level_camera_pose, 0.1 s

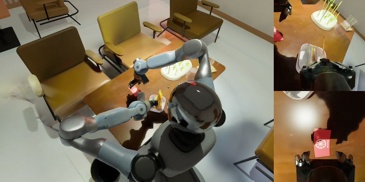R -7 1042 843, -16 96 23, -83 0 -56, 78. L 156 975 655, 50 62 60, 85 -48 -21, 1. Camera 1098, 1 79 61, 100 -1 0
R498761461484596523417500444078 L539744414550562560585452479001

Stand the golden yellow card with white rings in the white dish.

L539747414546565561587452486000
